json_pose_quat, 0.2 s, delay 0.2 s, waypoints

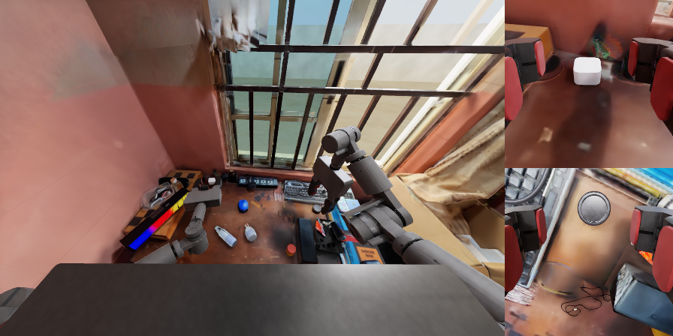R 601 -379 100, 6 -9 -99, -96 -29 -3, 106. L 780 292 82, 92 14 -37, 14 -99 -4, 106. Base. Head 0 43. Camera 134 -1 795, 73 0 -68, 0 -100 0
{"right": {"position": [0.601, -0.379, 0.100], "rotation": [0.019, 0.801, -0.596, 0.050], "gripper": 0.106}, "left": {"position": [0.780, 0.292, 0.082], "rotation": [0.056, -0.827, -0.046, -0.557], "gripper": 0.106}, "base": [0.000, 0.000, 0.000], "head": [0.000, 0.750]}

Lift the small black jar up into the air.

{"right": {"position": [0.591, -0.389, 0.090], "rotation": [0.031, 0.777, -0.628, 0.042]}, "left": {"position": [0.781, 0.291, 0.083], "rotation": [0.057, -0.830, -0.049, -0.553]}, "base": [0.000, 0.000, 0.001], "head": [0.000, 0.748]}
